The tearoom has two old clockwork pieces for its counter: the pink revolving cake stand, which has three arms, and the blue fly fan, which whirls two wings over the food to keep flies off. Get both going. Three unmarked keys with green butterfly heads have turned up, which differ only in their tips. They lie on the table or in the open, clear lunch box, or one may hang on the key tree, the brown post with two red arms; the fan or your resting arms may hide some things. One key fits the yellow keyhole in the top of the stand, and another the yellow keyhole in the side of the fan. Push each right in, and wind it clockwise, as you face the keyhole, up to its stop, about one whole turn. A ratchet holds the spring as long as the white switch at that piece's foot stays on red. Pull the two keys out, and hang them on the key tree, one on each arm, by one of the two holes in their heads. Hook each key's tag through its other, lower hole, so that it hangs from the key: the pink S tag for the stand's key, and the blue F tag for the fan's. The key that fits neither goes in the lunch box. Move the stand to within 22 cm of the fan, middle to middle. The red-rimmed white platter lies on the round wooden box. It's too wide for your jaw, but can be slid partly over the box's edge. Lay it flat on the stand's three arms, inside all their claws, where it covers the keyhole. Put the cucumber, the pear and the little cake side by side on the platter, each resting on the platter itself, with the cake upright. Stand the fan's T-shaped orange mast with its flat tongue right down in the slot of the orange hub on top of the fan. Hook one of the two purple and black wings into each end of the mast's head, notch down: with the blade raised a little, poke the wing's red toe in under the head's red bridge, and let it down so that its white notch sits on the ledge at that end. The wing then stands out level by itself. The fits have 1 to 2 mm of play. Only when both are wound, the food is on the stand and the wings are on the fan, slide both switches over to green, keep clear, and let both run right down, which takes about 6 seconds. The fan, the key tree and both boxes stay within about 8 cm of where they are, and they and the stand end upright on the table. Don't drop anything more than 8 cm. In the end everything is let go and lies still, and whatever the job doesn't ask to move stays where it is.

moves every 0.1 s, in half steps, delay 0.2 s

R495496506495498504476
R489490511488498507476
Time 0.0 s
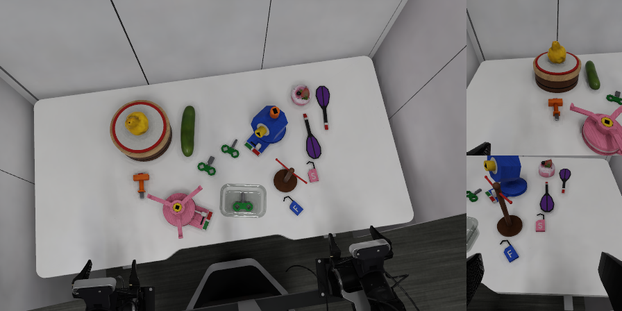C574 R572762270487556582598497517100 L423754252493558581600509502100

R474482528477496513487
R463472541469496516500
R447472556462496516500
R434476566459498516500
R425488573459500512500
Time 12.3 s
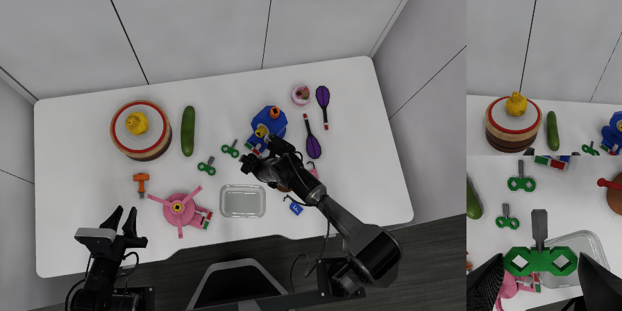C574 R511775312473594520586533461062 L434739283515539591598484491028

R496484511504502505490 L501492504
R496484511504502505490 L501490504
R496484511505502504490 L501490504
R495484509505502504490 L501490504
R496484511505502504490 L499490506
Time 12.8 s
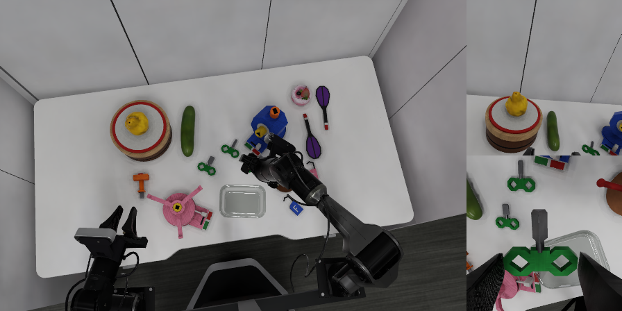C574 R511775312473594520586533461062 L434739283515539591598484491028

R495488506 L499490506
R498496501501500502490 L501490504
R499500498 L501490504
L501490504
L501490504
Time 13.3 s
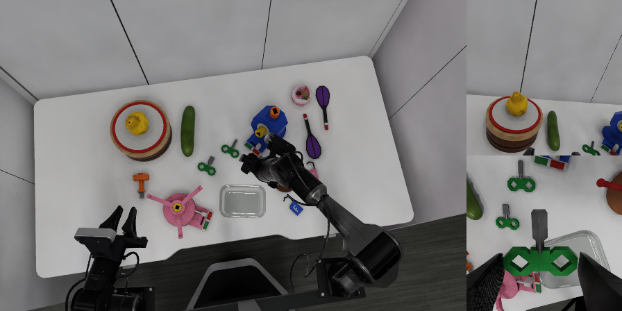C574 R511775312473594520586533460062 L434739283515540591598484491028

R496492505 L502490506
R495490506 L501490504
R496492505 L501490504
R496492505 L499490506
R496492505 L501490504
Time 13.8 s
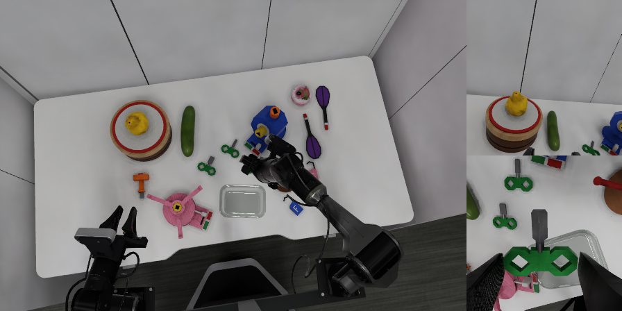C574 R511776312474595519586532460062 L434739283515540591598484491028

R498492504 L501490504
R498492504 L501490504
R498492504 L501490504
R498492504 L501490504
R497492502 L501490504
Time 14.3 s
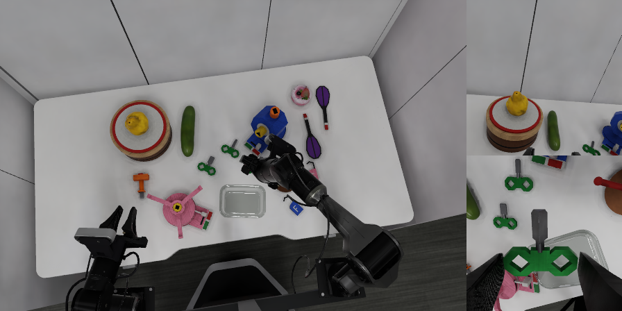C574 R511775312473594519586532460062 L434739283515540591598484491028

R497494502 L501490504
R497496502 L501490504
R497496502 L501490504
R498496501 L502490506
R498496501 L502490506
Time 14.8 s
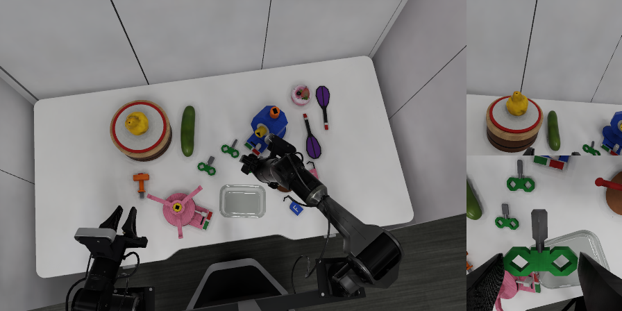C574 R511775312473594520586533461062 L434739283515540591598484491028

R497496502 L501490504
R498496501 L501490504
R498496501 L501492504
R497496502 L501490504
R497498502 L501490504
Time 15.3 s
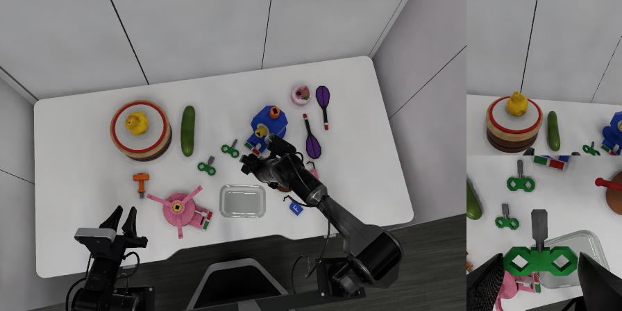C574 R511775312473594520586533461062 L434739283515539591598484491028

R498496501 L501492504
R498496501 L501494504
R498498501 L501498502500500500500
R497498502 L500500500
R498496501
R498496501
R498498501
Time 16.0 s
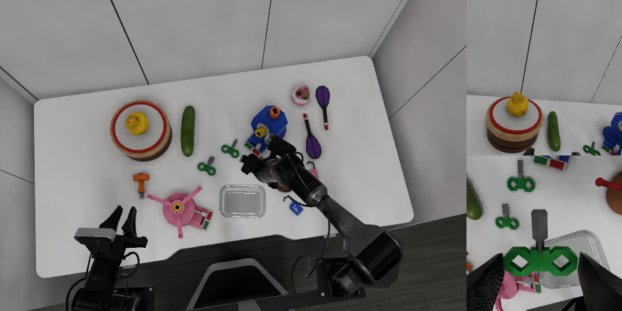C574 R511775312473594520586533461062 L434739283514539591598485491028

hold
R498496501
R498498501
hold
hold
hold
R498498501
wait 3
R501482514497512510490 L509494518501500494500
R501468527496526518490 L518490534501502489500
R507434548502536529490 L541478567506504478500
R513408560510540535490 L559464591511506471500
R509400558512536539490 L588460604514510462500
R501406550512530539490 L606460608516514458500
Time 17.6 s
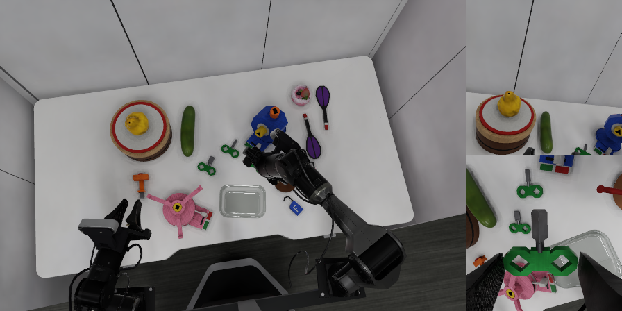C574 R512767318465590525574543449062 L439738291520539590596475489028

R494430535509520531490 L622476600512516456500
R491448525507514525490 L629488593509518456500
R494468515504508515490 L636502575505520454500
R497480510503504508490 L640512561502522453500
R500488507 L643518542500526454500
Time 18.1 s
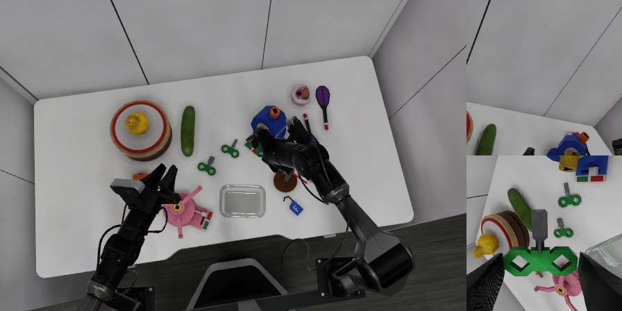C574 R510754325453580536557559443062 L464738311540528587583450478028

R500490507 L644524530500528457500
R500490507 L632526515498526461500
R500492507 L622526505498526464500
R500492507 L599520497497522470500
R500492507 L581516493498518474500
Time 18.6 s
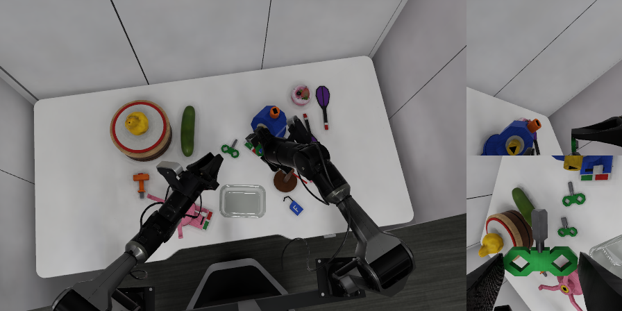C574 R510754325452580536557560443062 L491747317560518578562428469028

R500492507 L557508492498514481500
R500492507 L541502494500510487500
R502494506 L523496497502506493500
R501496504 L514492499504504495500
L507490500
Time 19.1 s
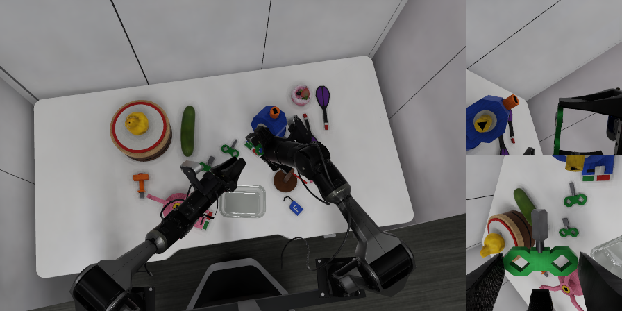C574 R510753325452579537556560443062 L503752316569514571550420467028

L504490499
L503490500
L503490500
L503490500
L503490500
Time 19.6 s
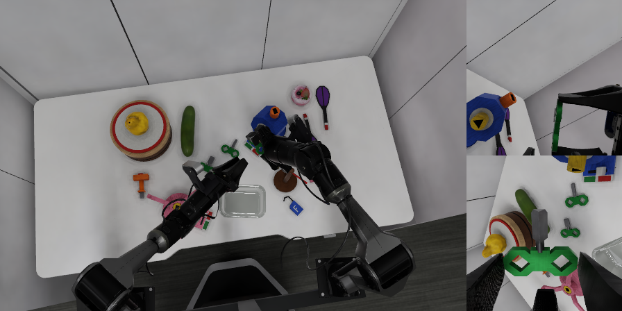C574 R510752326452579538555561443062 L503752316569513571549420467028

L503490500
L503490500
L503490500
L503490500
L503492500
L503494500
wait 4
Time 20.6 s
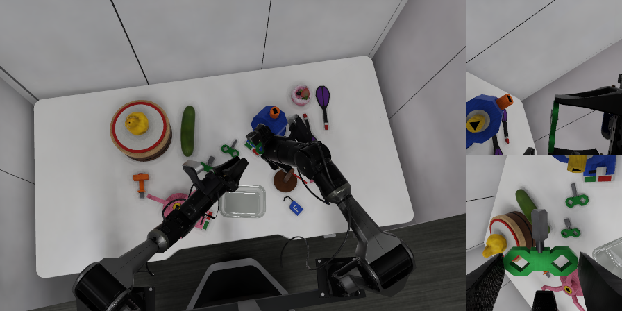C574 R510752326452579538555561443062 L503750316570511571548420465028

L513500513
L525500526503500500500
L536500538
L540502542503500500500
L534504537
L526508531
L518508524
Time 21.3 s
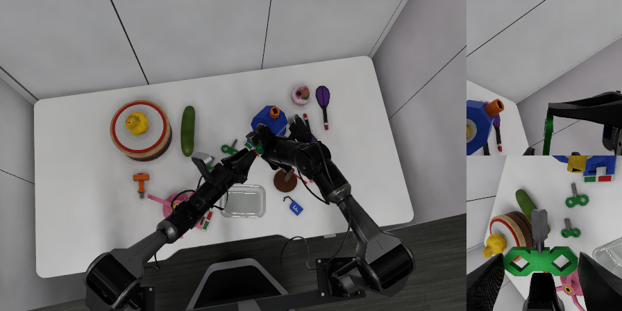C574 R510752326452579538555561443062 L511749323570508571547420463028

L516508521
L508508514
L503508508
L500508503
L498506501
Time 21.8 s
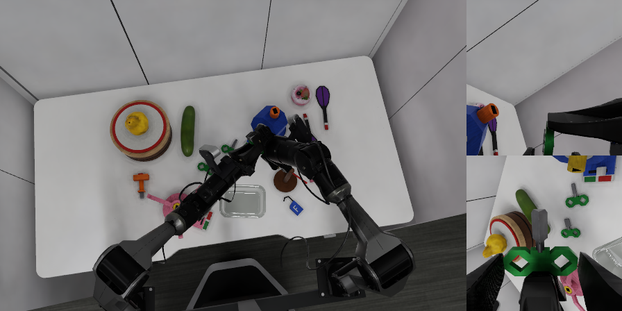C574 R510752326452579538555561443062 L514750326570508571547420463028

L498506501
L498506501
L498506501498498501472
L497506502498498501472
L497506502498498504486
L499500498498500501494
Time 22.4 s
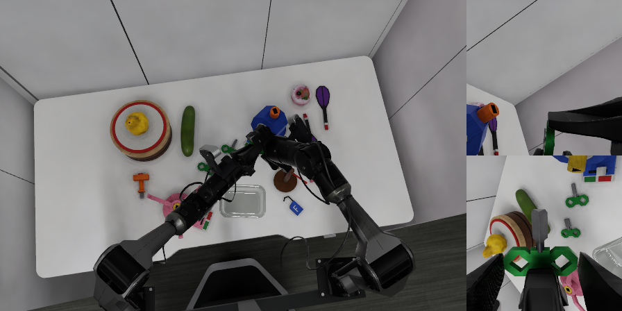C574 R511752326452579538555561443062 L514751327570509571548420463006

L499500498498500501495
L499500498498498501495
hold
hold
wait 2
R499500498498500501517
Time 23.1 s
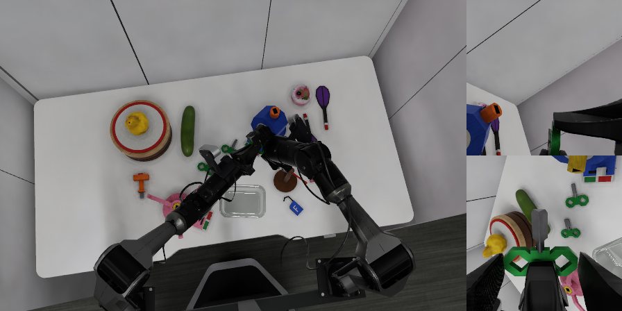C574 R511752326452579538556561443062 L514751327570509571548420463006

R499500498498502501517
R500500500498502501512
L497496502
L497494502
L497496502
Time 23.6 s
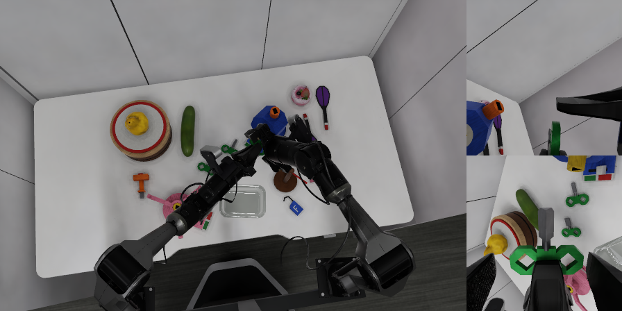C574 R510752326452579537554561442077 L514752326570511571549420464006

R508488494 L497496502
R516476488 L497496502
R524464479 L497496502
R531454474 L497496502
R527460476 L497496502
R523470480 L497496502
R515484486 L498496501
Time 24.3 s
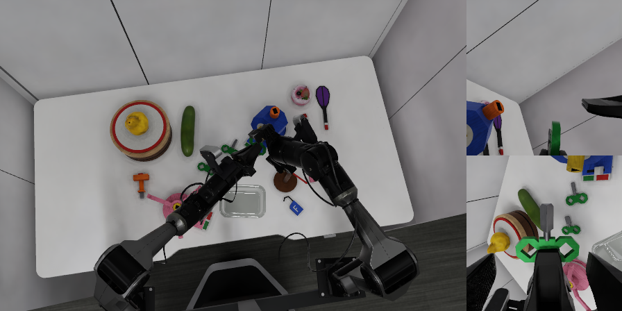C574 R514746323451579538554561442077 L514752326570511571549420464006

R510492490 L498496501
R507494492
R505496494
R505496494
R505494494
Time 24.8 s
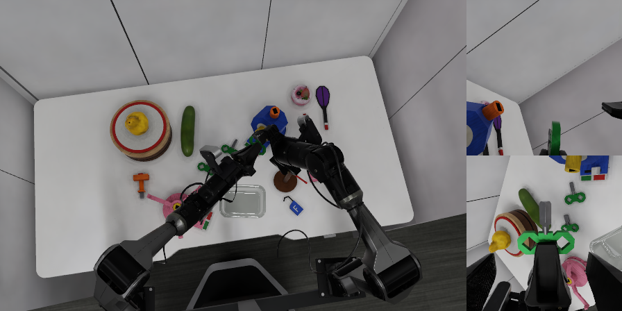C574 R515745322451579538554561442077 L514751326570510571549420464006

R505494494
R505494494
R505496494
R505496494
R504496495
R505498496
R505498496
R503498498
R502498496
R502498496
R502498496
R502498496
R502498496
R502498496
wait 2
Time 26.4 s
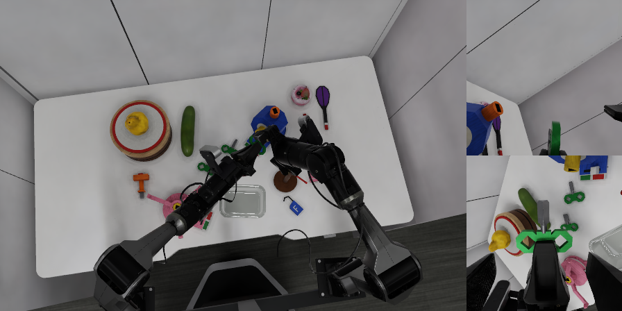C574 R515744322451579537554561442077 L514751326570510571549420464006

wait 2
L496522508488500494494
L495542516474498489494
L489586529449492479494
L485624537429488474494
L482642536422486471494
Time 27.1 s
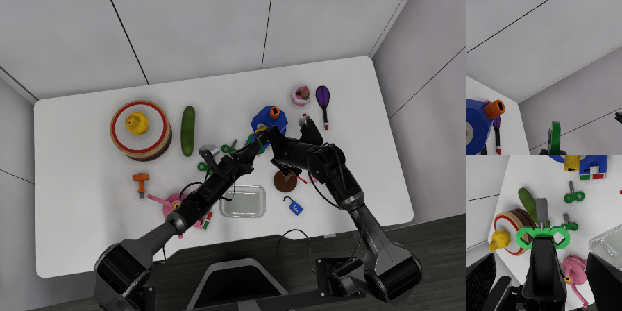C574 R515744322451579537554561442077 L513754329569512572543414474006

L479642531424484473494
L484618525439486479494
L487596520449486483494
L502564516470492490494
L511544517483496498494
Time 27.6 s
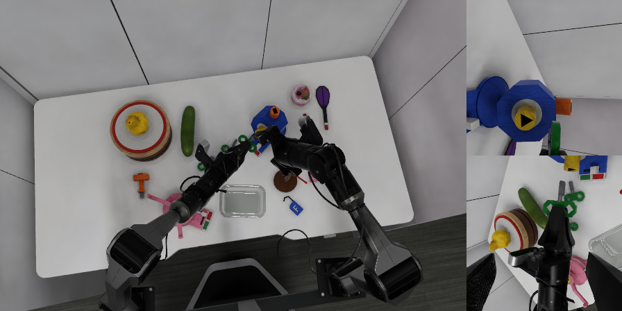C574 R515744322451579537554561442077 L507778335564533570524406522006

L511528511494500502494
L508520504495502504494
L504520499496502505494
L503518498496502505494
L503518498496502505494
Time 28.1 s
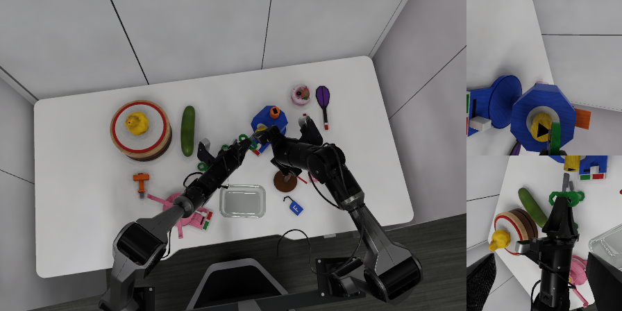C574 R515744322451579537554561442077 L508782338563535570521406528006

L502518496496502505494
L502518496496502505494
L502518496496502505494
L502518496496502505494
L502518496
L502518496
L503516498
L503512498
L503506498
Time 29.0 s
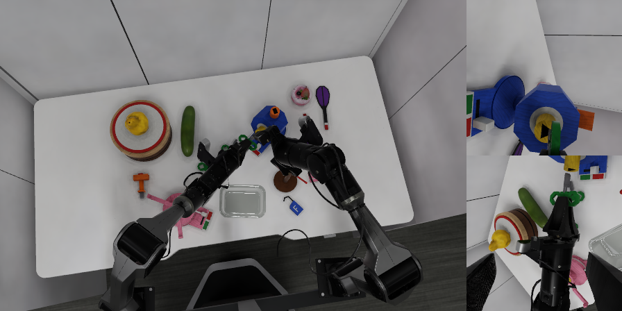C574 R515744322451579537554561442077 L508783338562537569522407530006

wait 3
L501500494501502502494
L498500491502504503494
L502502496
L503502500
hold
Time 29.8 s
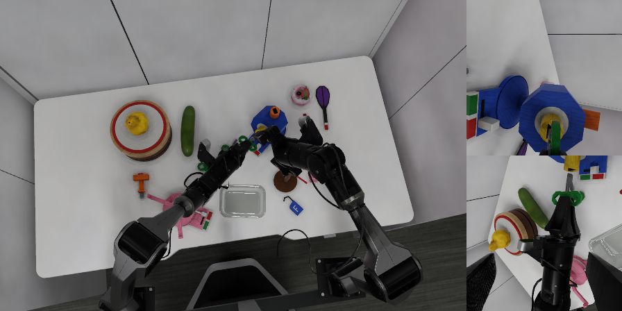C574 R515744322451579537554561442077 L508784337563538568524407530006

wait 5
L502500503
L505502506
L506504508
L506506508
L506506508
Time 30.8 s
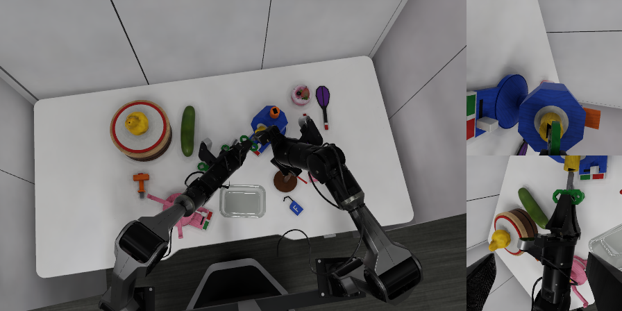C574 R515744322451579537554561442077 L509784338563537568524407529006

L508504507
L508504507
L508504507
L509504508
L510504510
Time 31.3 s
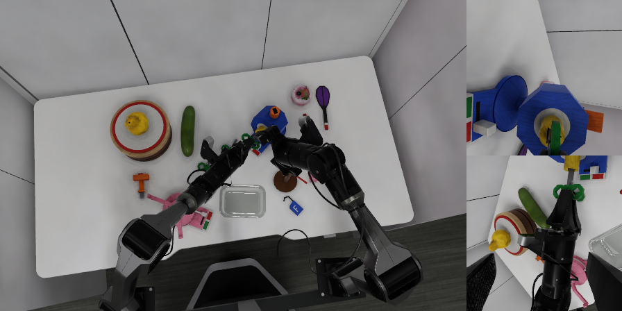C574 R515744322451579537554561442077 L511785340563537568524407529006

L511506511
L511506511
L508504507
L504502502
hold
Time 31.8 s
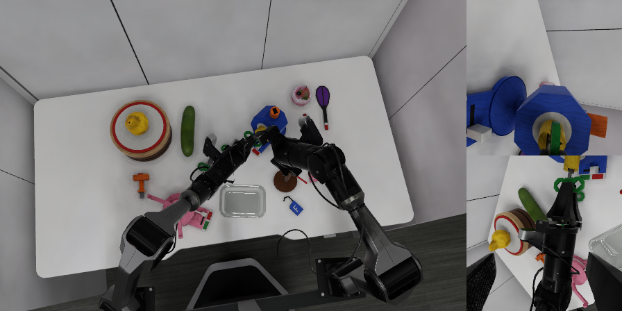C574 R515744322451579537554561442077 L513786342563537568524407528006

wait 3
L502500499510506513494
L502500499522512526494
L502500499542520548494
L502502499557528565494
L502502499566532576494
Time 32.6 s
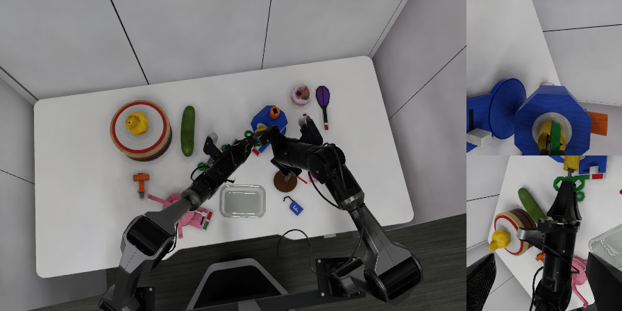C574 R515744322451579537554561442077 L513786342562538568536408519006

L502502499568534576494
L500502500570534578494
L500502500570534578494
L499502498571534579494
L499504498571534579494
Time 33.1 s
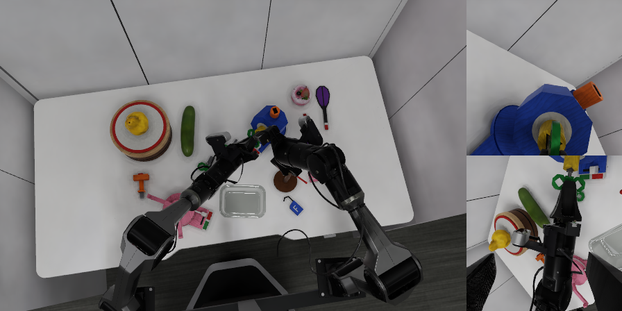C574 R515744322451579537554561442077 L513786342560539570575441469006

L497504500571534579494
L497502500570534578494
L497504500570534578494
L497504500571534579494
L497502500571534579494
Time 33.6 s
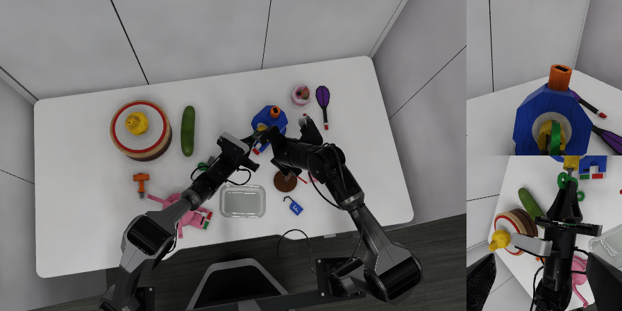C574 R515744322451579537554561442077 L514786342558538572576507435006

L496502501571534579494
L496502501570534578494
L496502501570534578494
L496502501570534578494
L496500501570534578494
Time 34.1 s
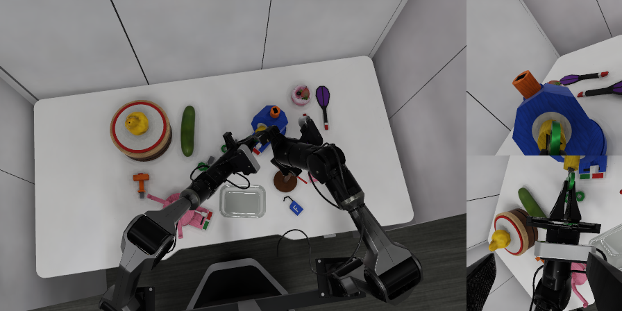C574 R515744322451579537554561442077 L514786341558534574536571439006

L496500501570534578494
L496500501570534578494
L496500501568534579494
L496498501567534577494
L496500501561530569494
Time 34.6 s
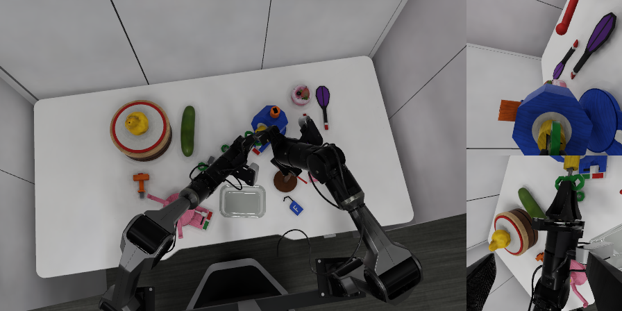C574 R515744322451579537554561442077 L514787341560531573478595478006

L497500500553526560494
L497498500540518545494
L497498500528512534494
L497498500515506519494
L497498500506502508494
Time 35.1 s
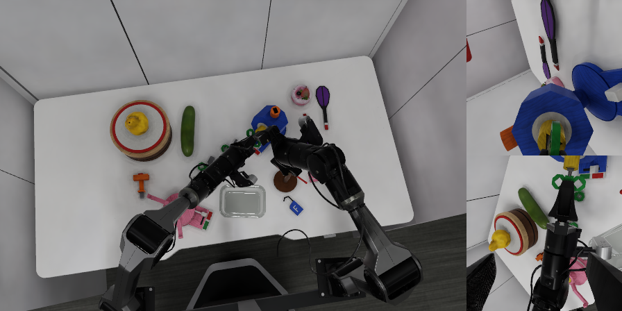C574 R515744322451579537554561442077 L514787341563530572442580516006

hold
hold
hold
hold
L497500500500500500540
L497500500500500500540
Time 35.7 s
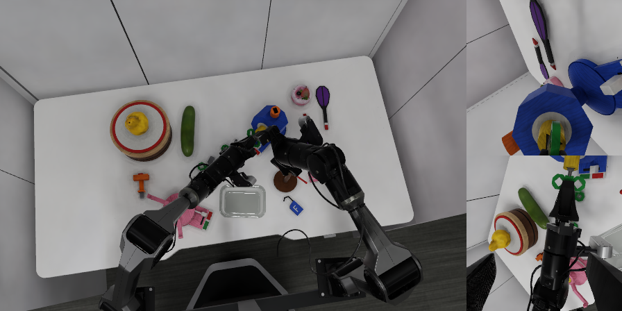C574 R515744322451579537554561442077 L514787341563530572440577520006

L497498500500500500540
L497498500500500500526
L497498500500500500512
hold
hold
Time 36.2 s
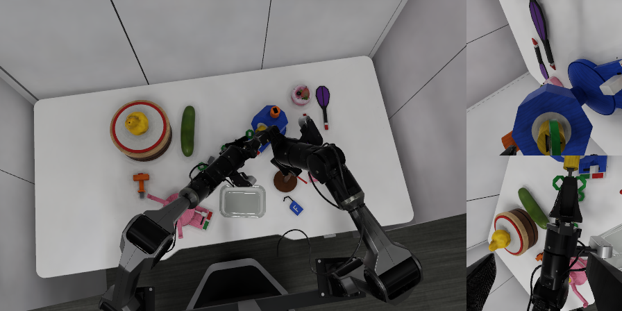C574 R515744322451579537554561442077 L514788341563531572440577519061

hold
hold
L497500500487494487523
L496500498475488474523
L494500495450476445512
L492500493432468424500
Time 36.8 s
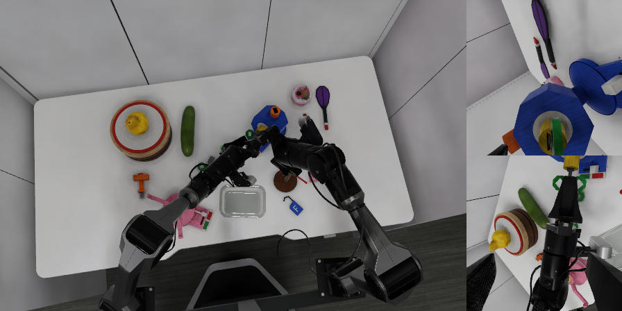C574 R515744322451579537554561442078 L514787341562530572444581514083

L492500493415460406500
L496498495407456395500
L498496497403452390500
L499496498404452387500
L500498500402452386500
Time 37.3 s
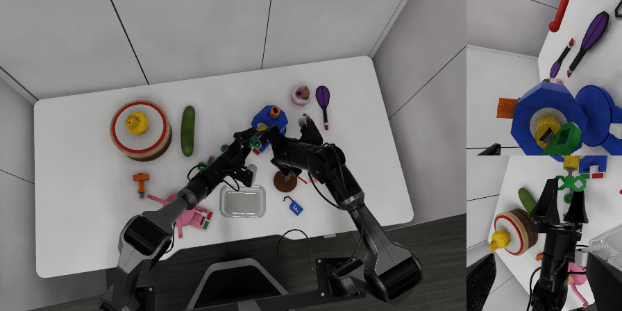C574 R515744322451579537554561442078 L513787340559535573503589455083

L502498499402452386500
L502498499402452386500
L500502497401452387500
L500500497401450387500
L503500498400450386500
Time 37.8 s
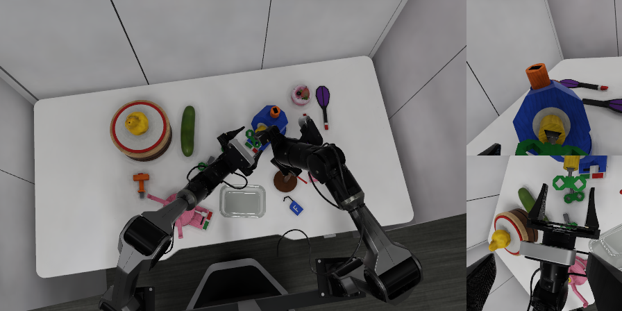C574 R515744322451579537554561442078 L513786340560538570571517431083

L505498496402450386500
L506498495402450386500
L506498495410454395500
L506496495416458403500
L505496496431466420500
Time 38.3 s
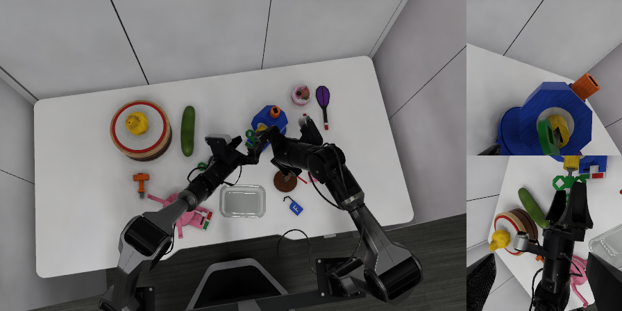C574 R515744322451579537554561442078 L512786341562539568566427482083

L505496496443472433500
L505496496458480452500
L506498498470484465500
L506498498483492481500
L506498498493496490500
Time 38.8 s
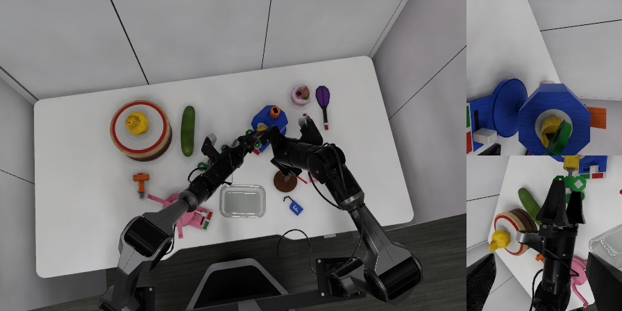C574 R515744322451579537554561442078 L511786341564537567527407525083

L504498499
L504496499
L504496499
L504496499
L504496499
L504498499
L504498499
L504498499
L503498500
L503496500
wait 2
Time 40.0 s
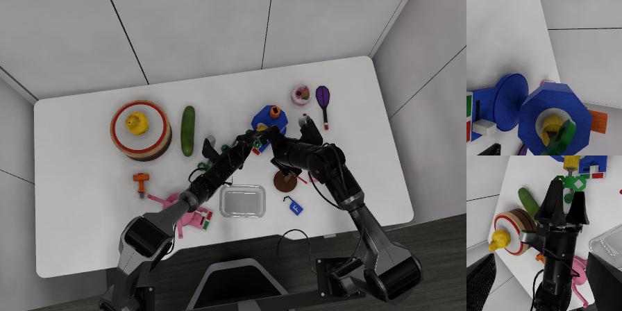C574 R515744322451579537554561442078 L512786340564537567523407529083

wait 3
L506498505
L510500513
L509502511
L505510506
L500518500
L499518498
L500516497497500502460
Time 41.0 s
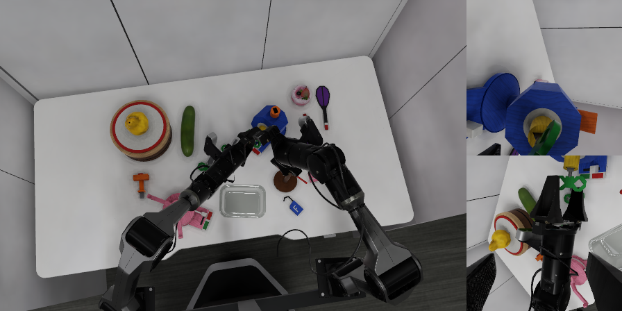C574 R515744322451579537554561442078 L513784342564535568522406528084

L502516499497500502460
L500516500497500502460
L500516500497500502460
L500516500498500501462
L500514500498500501479
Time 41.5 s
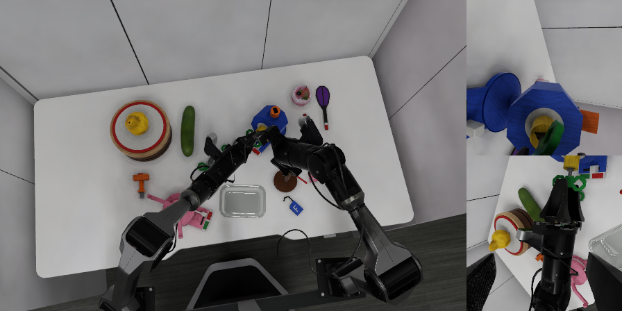C574 R515744322451579537554561442078 L513784342564536568522407528021

L500510500496500498488
L502510499495498496492
L502510499495498496492
L502510499495498496492
L500510500494498495492
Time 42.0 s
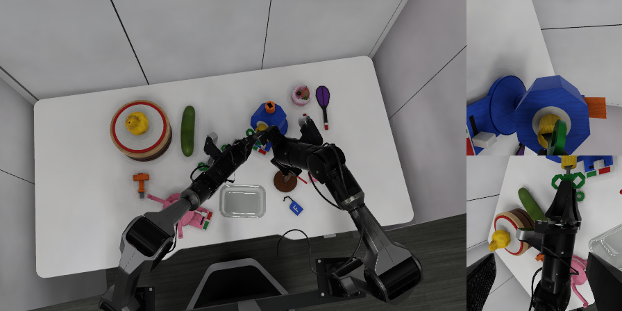C574 R515744322451579537554561442078 L513785342564536568526407526009

L500510500494498495492
L500510500494498495492
L500510500494498495492
L500510500494498495492
L500510500494498495492
L500510500494498495492
L500510500494498495492
L500510497495498496492
L500510497
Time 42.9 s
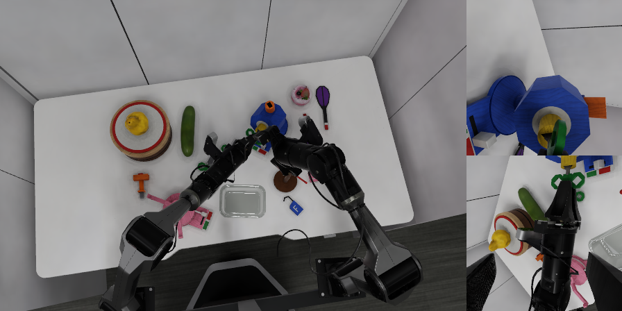C574 R515744322451579537554561442078 L513785342564536568524407527009

L502510496
L502510496
L502510496
L500506497504502505492
L499500498507504510492
L500500497526514531492
L502502496543522553492
L500502497559530571492
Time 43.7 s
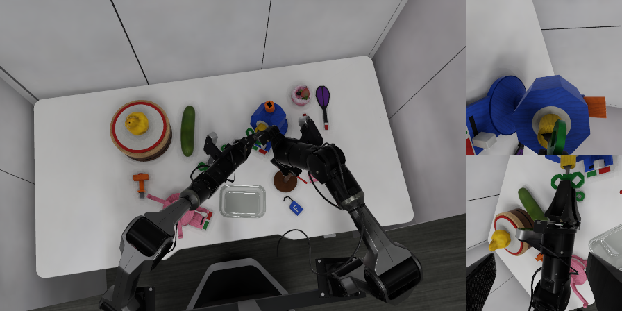C574 R515744322451579537554561442078 L513785342564537568528407524008

L497500500567532577494
L494498502572532581494
L492494506575534581495
L492494506579534583495
L492494506579536583495
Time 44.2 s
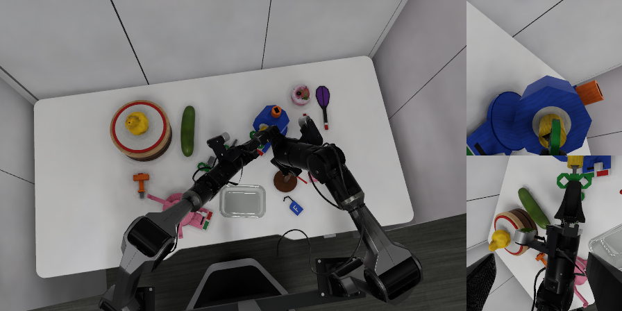C574 R515744322451579537554561442078 L515786340562540567568430479006

L492496506579536583495
L492496506577536584495
L491496505577536584495
L491498505577536584495
L492500503579536586495
